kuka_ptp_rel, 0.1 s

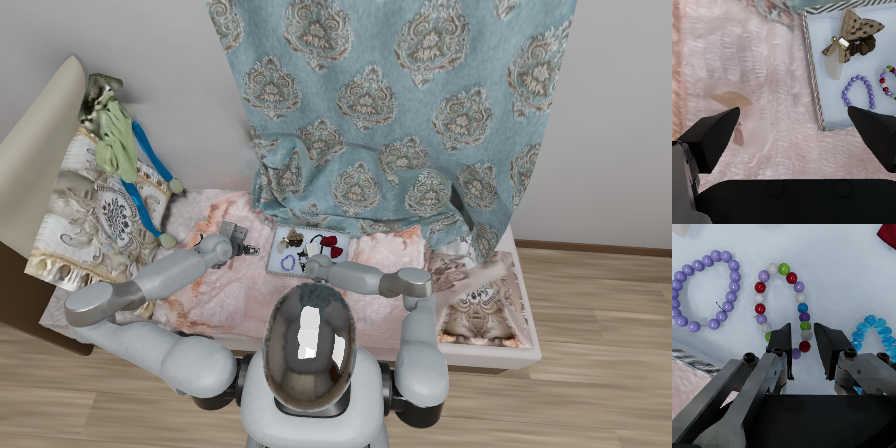R joints -4 80 -69 68 104 -22 43, 551 87 15, 45 18 -88, 36 -93 -1, 23. L joints -12 -22 69 -102 -100 31 -26, 533 323 167, 51 -10 -86, -19 -98 0, 94. Camera -117 -31 1390, 54 1 -84, 6 -100 3

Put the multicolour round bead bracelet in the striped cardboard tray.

R: PTP_REL {A1 1.10, A2 -1.71, A3 0.65, A4 3.88, A5 1.78, A6 -0.78, A7 2.79}
R: GRIP(24.1)
L: GRIP(94.8)
